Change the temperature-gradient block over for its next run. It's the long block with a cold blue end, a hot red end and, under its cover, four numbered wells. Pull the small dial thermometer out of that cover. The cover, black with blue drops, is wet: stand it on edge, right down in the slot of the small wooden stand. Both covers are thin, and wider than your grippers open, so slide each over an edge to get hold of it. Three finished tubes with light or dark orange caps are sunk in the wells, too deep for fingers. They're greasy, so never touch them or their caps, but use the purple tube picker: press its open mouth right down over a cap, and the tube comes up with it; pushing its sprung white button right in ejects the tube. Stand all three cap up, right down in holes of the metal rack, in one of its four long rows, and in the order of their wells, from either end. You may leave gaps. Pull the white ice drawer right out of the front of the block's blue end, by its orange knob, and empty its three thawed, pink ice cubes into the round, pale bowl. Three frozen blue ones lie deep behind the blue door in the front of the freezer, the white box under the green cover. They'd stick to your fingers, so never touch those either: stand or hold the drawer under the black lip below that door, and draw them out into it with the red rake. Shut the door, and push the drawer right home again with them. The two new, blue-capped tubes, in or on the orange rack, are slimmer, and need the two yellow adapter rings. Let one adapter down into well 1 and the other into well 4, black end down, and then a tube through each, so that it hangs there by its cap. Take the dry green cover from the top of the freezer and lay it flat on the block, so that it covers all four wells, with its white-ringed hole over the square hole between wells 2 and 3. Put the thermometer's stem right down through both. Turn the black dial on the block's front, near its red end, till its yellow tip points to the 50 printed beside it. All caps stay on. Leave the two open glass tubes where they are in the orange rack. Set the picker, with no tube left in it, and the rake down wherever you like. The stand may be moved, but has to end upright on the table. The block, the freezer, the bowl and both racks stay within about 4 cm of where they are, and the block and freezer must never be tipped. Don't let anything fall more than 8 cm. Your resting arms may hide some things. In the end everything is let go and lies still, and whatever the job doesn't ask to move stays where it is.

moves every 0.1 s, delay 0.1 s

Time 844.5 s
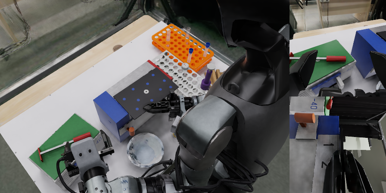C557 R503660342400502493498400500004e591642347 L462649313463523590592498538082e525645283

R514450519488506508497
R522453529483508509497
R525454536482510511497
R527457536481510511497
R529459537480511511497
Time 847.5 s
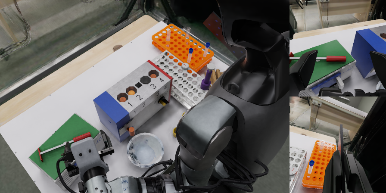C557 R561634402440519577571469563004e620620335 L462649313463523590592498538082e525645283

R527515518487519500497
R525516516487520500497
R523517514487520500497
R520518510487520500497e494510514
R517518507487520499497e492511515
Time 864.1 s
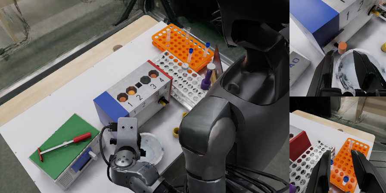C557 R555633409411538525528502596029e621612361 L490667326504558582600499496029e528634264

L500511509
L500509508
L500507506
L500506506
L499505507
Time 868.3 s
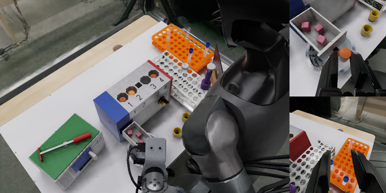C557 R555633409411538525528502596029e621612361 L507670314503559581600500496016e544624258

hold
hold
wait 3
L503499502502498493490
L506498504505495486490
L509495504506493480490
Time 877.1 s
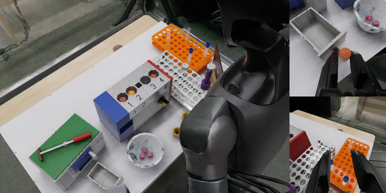C557 R555633409411538525528502596030e621612361 L484681289491556582598492516016e527629259

L494508501497504507490
L496506500498503505490
L498503500498503503490
hold
hold
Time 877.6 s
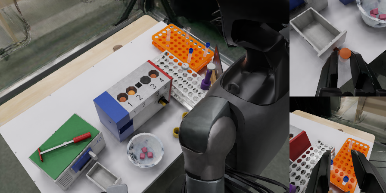C557 R555633409411538525528502596030e621612361 L483683290490557581599499513016e525631260

hold
hold
hold
hold
hold
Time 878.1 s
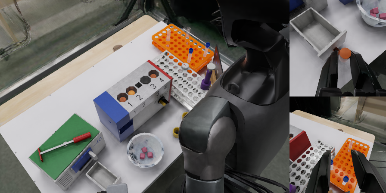C557 R555633409411538525528502596030e621612361 L483683290490558581599500512016e525631261

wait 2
L496504502499500499490
L492507504498500497490
L493507503497500497490
L496507501498499497490
L497507502
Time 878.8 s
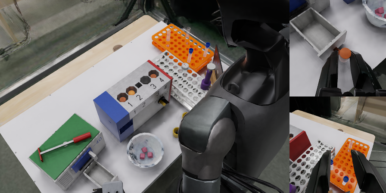C557 R555633409411538525528502596030e621612361 L480685291491559580599499511016e522632262

L497505502
L497503501
L496501503
L496501503
L497501503
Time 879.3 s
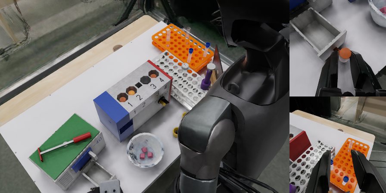C557 R555633409411538525528502596030e621612361 L478686292491560580599499512016e520633263

L495501504
L496501503
L497500502
hold
L500500500499500500514
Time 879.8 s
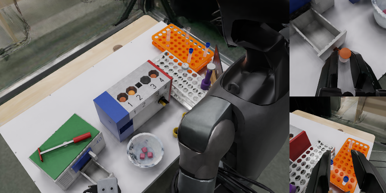C557 R555633409411538525528502596030e621612361 L477687293492560580599498512016e519633264

L500500501500500500513
L500500500500501500510
hold
hold
hold
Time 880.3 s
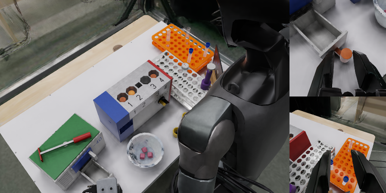C557 R555633409411538525528502596030e621612361 L477686293491560580599499512027e519633264

hold
hold
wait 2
L501486497
L501472493
L497464497500496500500
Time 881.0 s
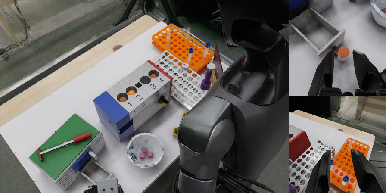C557 R555633409411538525528502596030e621612361 L478685292493561579599498511027e520632262

L492465504500492500500
L488475512497486499500
L486482517494482497500
L486487519493479496500
L488489518492478496500
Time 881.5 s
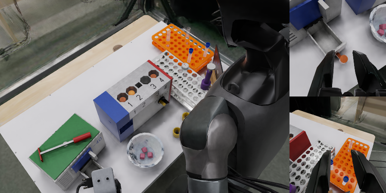C557 R555633409411538525528502596030e621612361 L475675294483567573597496526027e525624256

L489491517491478495507
L490491515491478495507
L491492515491478495500
L492492514491478495500
L497496507493486495500
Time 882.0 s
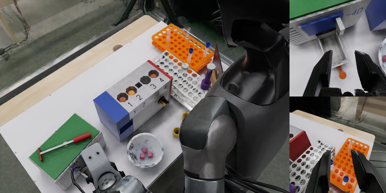C557 R555633409411538525528502596030e621612361 L470671302466576555583496556034e522626257

L499497504494488495500
L498498503494487496500
L497495508495487497500
L500498502495492497500
L500499500495493497500
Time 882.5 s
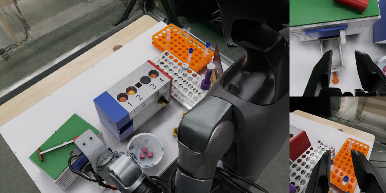C557 R555633409411538525528502596030e621612361 L467669306461582542570497571034e516634265

L499498502496492498500
L497496506497491498500
L499497504496492497500
L501498506497493496500
L501498506499496498500
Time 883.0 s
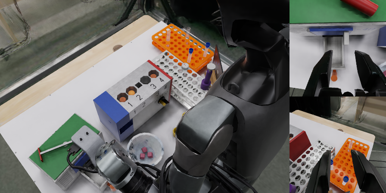C557 R555633409411538525528502596030e621612361 L466668307459586530561501579034e512636271

L502499504
L502499503
L501499502
L501499502
L501499503
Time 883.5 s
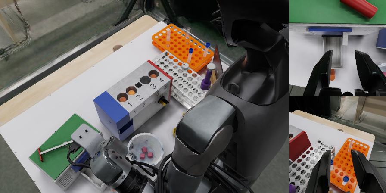C557 R555633409411538525528502596030e621612361 L466668307460587528559501581034e510636272

L500499503
L501499503
L501499503
L501499503
L501499503
L501499503
L501499503
L501499503
L501499503
L501499503
L501499503
L501499503
L501499503
L501499503
L501499503
L501499503
L500499502
L500499502
L500499502
L497506504
L495512507
L492513504
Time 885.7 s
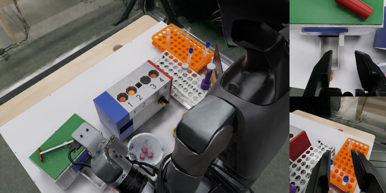C557 R555633409411538525528502596030e621612361 L467669309461587530560499580034e510636272

L492513502e495492492
L493512501e494491492
L495511502
L497509504
L495508501
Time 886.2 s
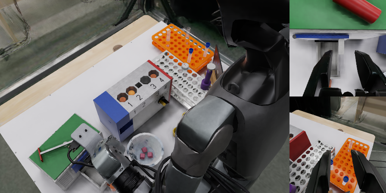C557 R555633409411538525528502596030e621612361 L465674311461587530559499580034e509634270

L494507501
L493507501e495496499
L494506500e495496498
L495503500500499501495
L499502499500499500495
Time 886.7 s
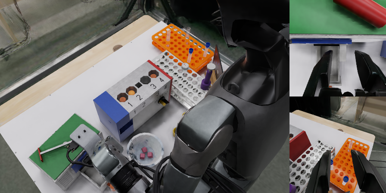C557 R555633409411538525528502596030e621612361 L463677312460587529559500581033e507634270

L498500498500499500494
L498500498500499500494
L498500498500499500494
L498499499500499501494
L498499499500500501494
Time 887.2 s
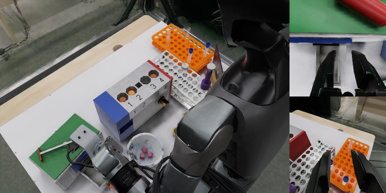C557 R555633409411538525528502596030e621612361 L463678312460587529559500581023e507634270

L498499499500500501494
L498499499500500501494
L498499499499500501494
L498499500500500500494
L499499501500500500495
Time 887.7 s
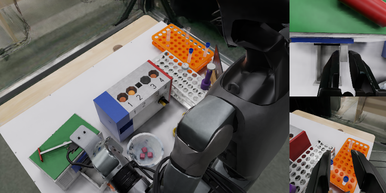C557 R555633409411538525528502596030e621612361 L463678311460587528558501581012e508634270

L500499501501500500495
L500499502501500500495
L500499502501500500495
L500499502501500500495
L500499502501500500507
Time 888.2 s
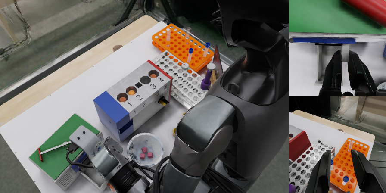C557 R555633409411538525528502596030e621612361 L462678311459587528558501581009e507633270

L500499502
L500499502
L500499502
L500499502
L500499502
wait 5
L503499497500509499500
L506499494499516498500
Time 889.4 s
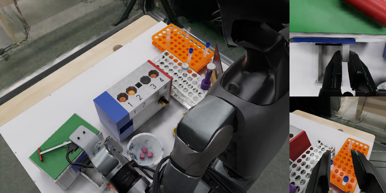C557 R555633409411538525528502596030e621612361 L463678311460587528559501581009e507633270

L507499490498522498500
L505501489497521499500
L504501488497522500500
L502500487497522500500
L501501486497522500500
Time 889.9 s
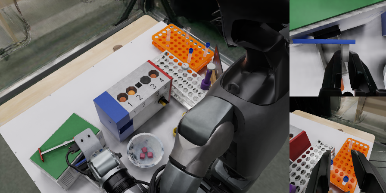C557 R555633409411538525528502596030e621612361 L466677308474589537581499559009e504623263

L500501485497521500500
L497500484497521501500
L498501483496522501507
L496501482495522501500
L495501482495522502500
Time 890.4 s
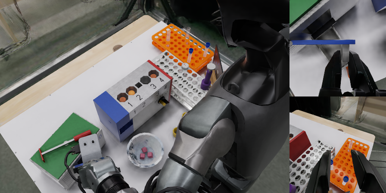C557 R555633409411538525528502596030e621612361 L468677303490591541596497529010e501614260

L494501481495522502500
L492501481495522503500
L491502480495523503500
L490501480495523503500
L489502480494523504500
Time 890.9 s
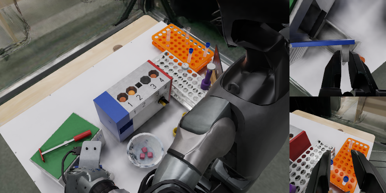C557 R555633409411538525528502596030e621612361 L468677299505592539600497495010e499610261

L488501480494522505500
L487502480494522505500
L486502480494522505500
L488502484495514505500
L487501485496512505500
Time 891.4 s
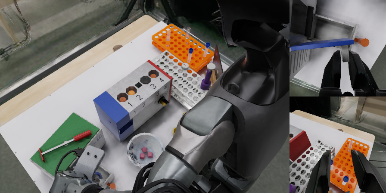C557 R555633409411538525528502596030e621612361 L466677294517593531592496462011e496610264

L487502486497511505500
L486502485496512505500
L485501486497512506500
L486502487497512506500
L486502488497512505500
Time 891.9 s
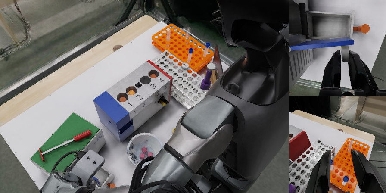C557 R555633409411538525528502596030e621612361 L464677291521595525582497443011e494612266

L488501490498508505500
L491501492499503504500
L493501495499499504500
L494501496499498503518
L494501496499498503518
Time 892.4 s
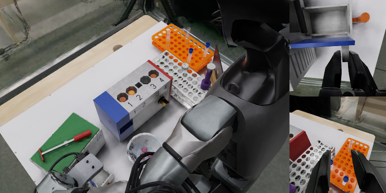C557 R555633409411538525528502596030e621612361 L462678290521595522576498435013e493614268

L495501494498498502511
L495501493498498502500
L496501492498498502500
L496501492498498502500
L496500491498498502500
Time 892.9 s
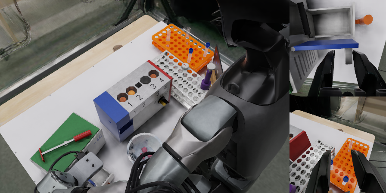C557 R555633409411538525528502596030e621612361 L462678291520595523576499435027e493614269

L495500492498498502500
L495500492498498502500
L494500492498498502500
L495500492498498502500
L495500492498498502500
L496500492497498502500
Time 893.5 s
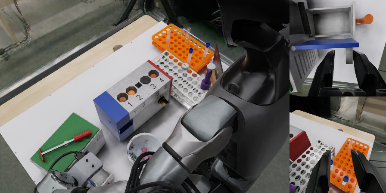C557 R555633409411538525528502596030e621612361 L462678291520595523576500435027e493614269

L496500492497498502500
L495500492497498502500
L494500491498498502500
L494500491498498502500
L496501491497498502500
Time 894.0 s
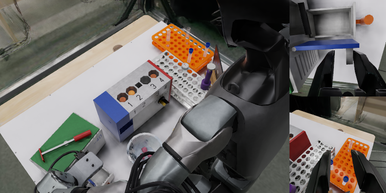C557 R555633409411538525528502596030e621612361 L462678291520595523576500435027e493614269

L496501492497498502500
L496501492497498502500
L495500491498498502500
L495500491498498502500
L495500491498498502500
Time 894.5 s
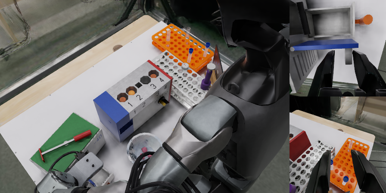C557 R555633409411538525528502596030e621612361 L462678291520595523576499435027e493614269

L495500492498498502500
L495500492498498502500
L495500492498498502500
L495500493498498502500
L495500493498498502500
L495500493498498502500
L495500492498498502500
L495500492498498502500
L496500492498498502500
L496500493498498502500
L495500493498498502500
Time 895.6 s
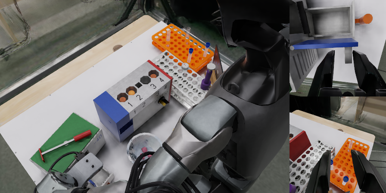C557 R555633409411538525528502596030e621612361 L462678290520595523576499435027e493614269

L494500493498498502500
L494500493498498502500
L496501491497498502500
L497501491497498502500
L496501491497498502500
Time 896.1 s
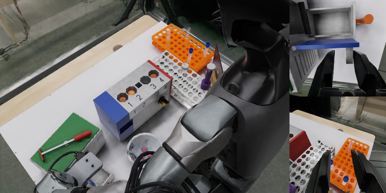C557 R555633409411538525528502596030e621612361 L462678291521595523576499435027e493614269

L494499492498498503500
L494499492498498503500
L494499492498498503500
L494499493498498502500
L494499492498498502500
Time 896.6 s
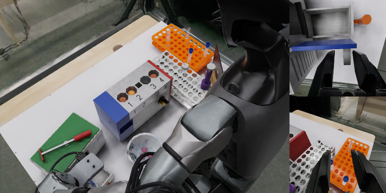C557 R555633409411538525528502596030e621612361 L462678290521595523576499435027e493614268

L494499492498498502500
L495500492498498502500
L495500492498498502500
L495500493498498502500
L495486493498498502500
L496472494498498502500
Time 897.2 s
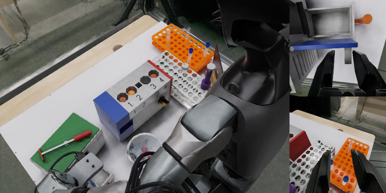C557 R555633409411538525528502596030e621612361 L462677290521595522576499435027e493614268

L496470496502494501500
L495478499506490500500
L494490496510485498500
L492496492511482497500
L493501488511479497500
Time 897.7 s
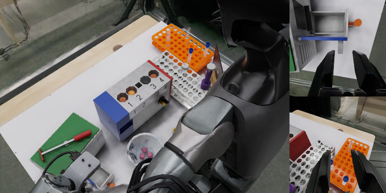C557 R555633409411538525528502596030e621612361 L463670288522593530582499442027e494608265

L493501486510479497500
L495500486509478498500
L497500487508478498500
L498498490507477500500
L499499493508476501500
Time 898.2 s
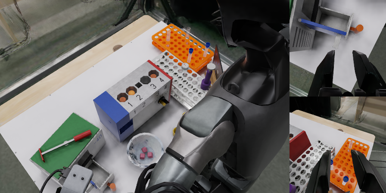C557 R555633409411538525528502596030e621612361 L464671284518585550595499468027e498612262

L500499497507476502500
L501499500507476503500
L504499502506476504500
L506500503506476505500
L508502505506476505500
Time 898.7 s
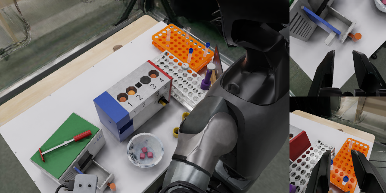C557 R555633409411538525528502596030e621612361 L469671284499579562600500500027e506608255

L509504506506476504500
L510506504505478503500
L510508500503481502500
L509508498502484501500
L510509495500487500500
